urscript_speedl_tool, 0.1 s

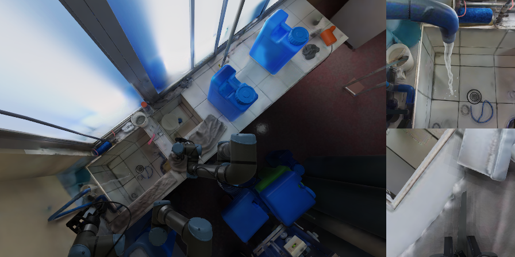R -104 1352 57, 0 100 -1, 99 0 -15, 16. L -527 952 -264, -33 88 34, 73 1 68, 88. Camera 1378, 0 98 18, 100 0 0

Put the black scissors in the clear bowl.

speedl(in_tool([-0.001, 0.001, -0.134, 0.00, 0.00, 0.00]), a=5) # right
rq_move(255) # right
speedl(in_tool([0.000, 0.000, 0.000, 0.00, 0.00, 0.00]), a=5) # left
rq_move(0) # left
